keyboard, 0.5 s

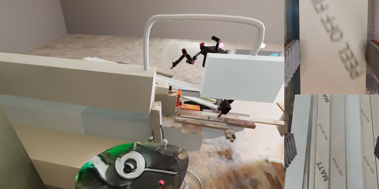R 451 1072 2373, -47 83 31, 57 1 82, 70. L 795 1158 1396, -36 93 7, 19 0 98, 58. Camera 1412, 0 55 84, 100 0 0

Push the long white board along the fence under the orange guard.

L> a3 f1 w1 x41
